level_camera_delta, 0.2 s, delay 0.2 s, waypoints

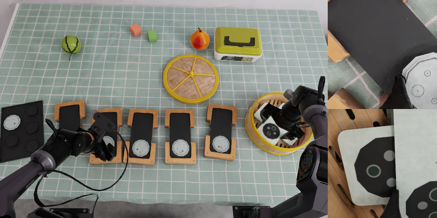R 393 831 297, -1 100 -1, 67 0 -74, 73. L -194 822 234, 19 95 25, 77 1 -64, 53. Camera 872, 1 91 40, 100 -1 0

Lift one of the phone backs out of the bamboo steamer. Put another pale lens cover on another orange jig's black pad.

R501505501500499500489 L499510496498499500487
